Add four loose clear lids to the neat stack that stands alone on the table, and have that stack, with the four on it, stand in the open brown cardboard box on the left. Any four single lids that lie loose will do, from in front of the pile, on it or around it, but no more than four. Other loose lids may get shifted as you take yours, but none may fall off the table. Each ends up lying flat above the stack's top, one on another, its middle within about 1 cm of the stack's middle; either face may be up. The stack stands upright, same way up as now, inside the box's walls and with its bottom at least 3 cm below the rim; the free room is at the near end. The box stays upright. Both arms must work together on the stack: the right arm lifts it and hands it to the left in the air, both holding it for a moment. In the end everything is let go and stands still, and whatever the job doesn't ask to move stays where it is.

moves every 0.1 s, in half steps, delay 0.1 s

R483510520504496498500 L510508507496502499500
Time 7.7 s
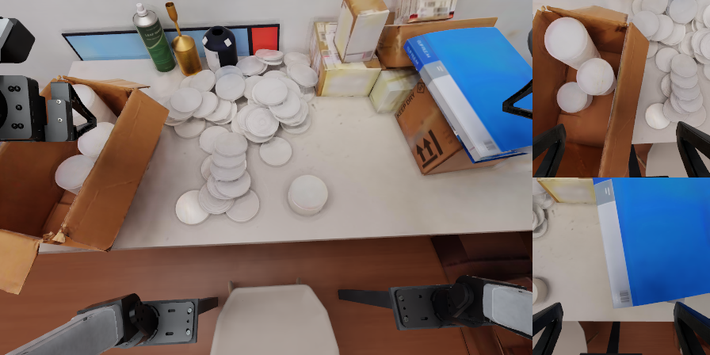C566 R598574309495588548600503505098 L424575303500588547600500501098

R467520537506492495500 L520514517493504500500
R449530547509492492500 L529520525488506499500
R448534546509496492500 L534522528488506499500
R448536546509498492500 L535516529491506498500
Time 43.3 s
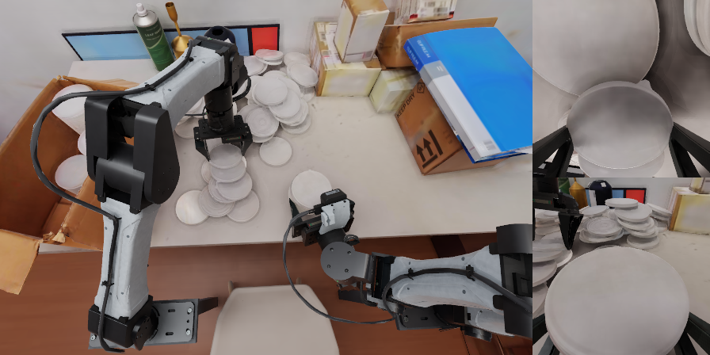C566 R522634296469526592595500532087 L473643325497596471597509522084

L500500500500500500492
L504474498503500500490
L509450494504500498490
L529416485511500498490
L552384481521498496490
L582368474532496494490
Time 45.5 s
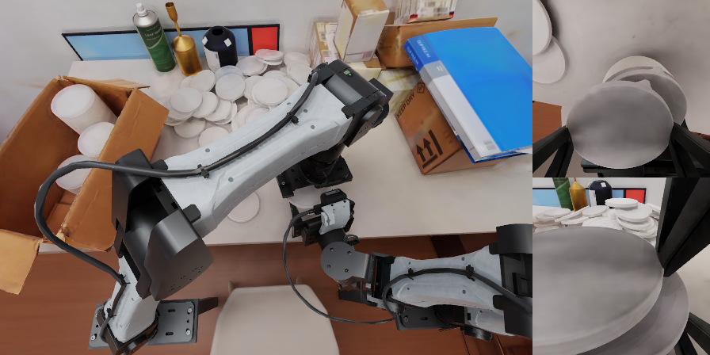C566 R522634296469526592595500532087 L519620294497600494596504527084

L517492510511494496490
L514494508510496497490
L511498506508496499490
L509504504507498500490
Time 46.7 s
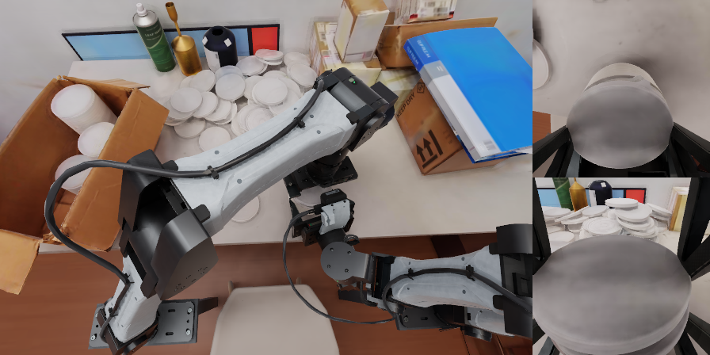C566 R522634296469526592595500532087 L523623296499600499595501530084

hold
hold
hold
hold
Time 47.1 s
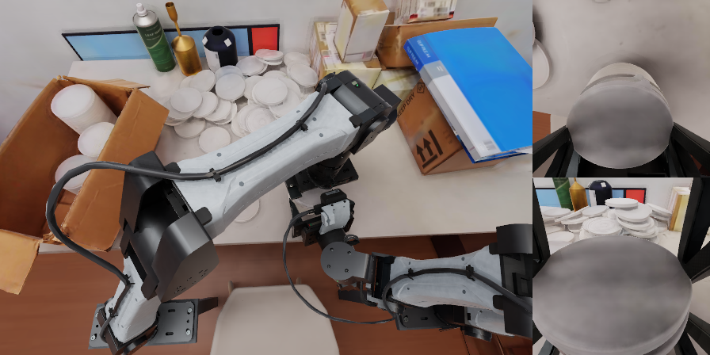C566 R522634296469526592595500532087 L522623296498600500595502531083

hold
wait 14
L500498500498500499515
L500498500498500499515
L500498500498500499510
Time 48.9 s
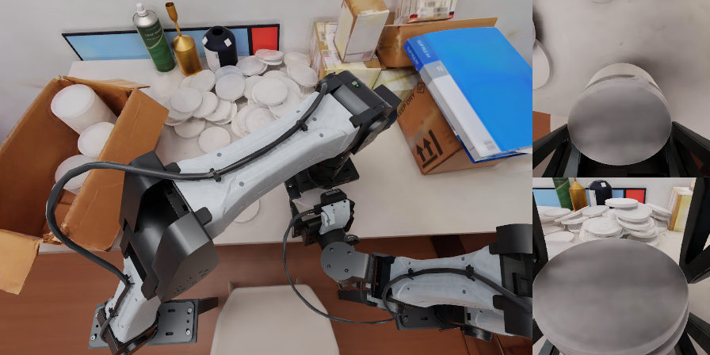C566 R522634296469526592595500532087 L522623296498600500595502531092

hold
hold
hold
L499472504504500495500
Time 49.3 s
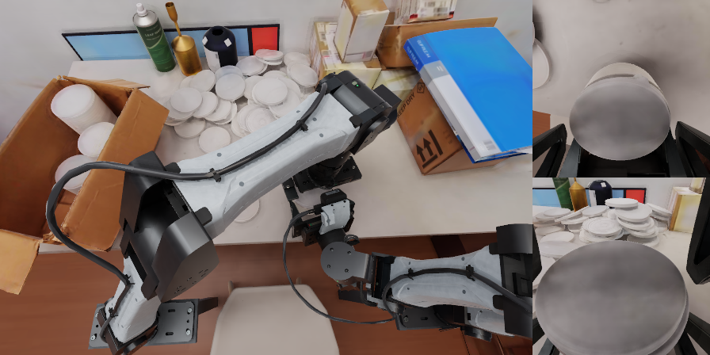C566 R522634296469526592595500532087 L523623296498600500595502531097

L498448506508500493500
L476440525508504493500
L459438544506508495500
L447444553507510498500
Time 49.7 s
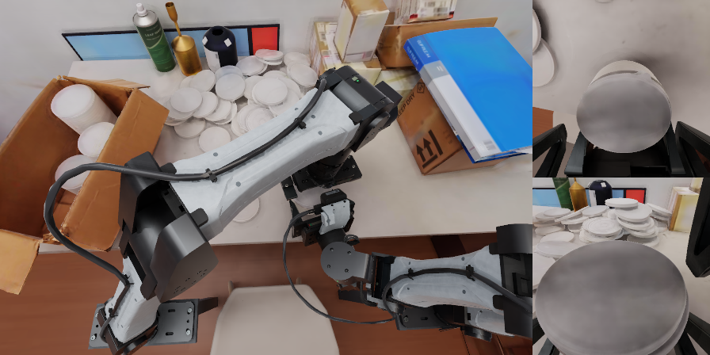C566 R522634296469526592595500532087 L521620296498600499595503530097

L440456560507512498500
L436468557506516502500
L430474555505518504500
L431486558506518505500
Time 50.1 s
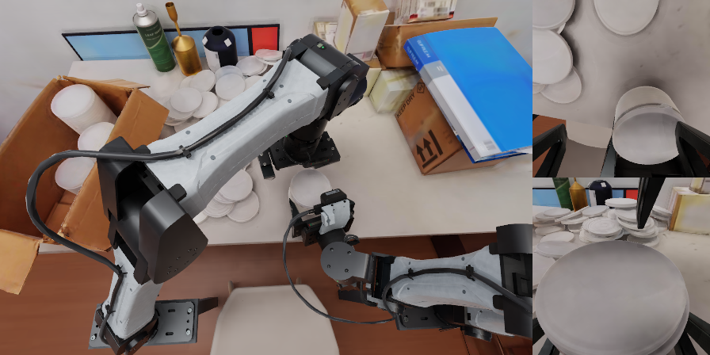C566 R522634296469526592595500532087 L509618305495600496597506526097

L432500559506520505500
L432510554505520506500
L431526548504520508500
L432534546504518508500
